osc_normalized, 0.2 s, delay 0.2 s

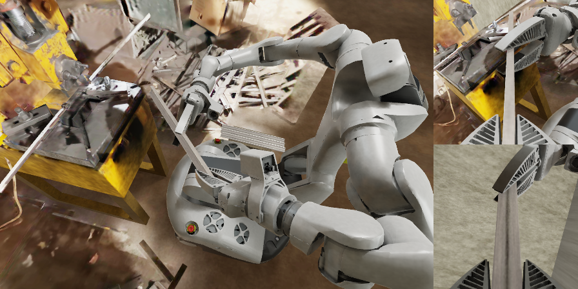R 426 146 161, -7 96 26, -25 -27 93, 37. L 330 234 155, 75 -42 -52, -64 -67 -38, 16. Camera 236 479 656, 14 -55 -82, -97 -24 0

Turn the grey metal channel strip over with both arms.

[-0.028, -0.015, -0.131, -0.230, 0.185, 0.085, 1.00, -0.064, -0.056, -0.118, -0.224, 0.186, 0.084, 1.00]
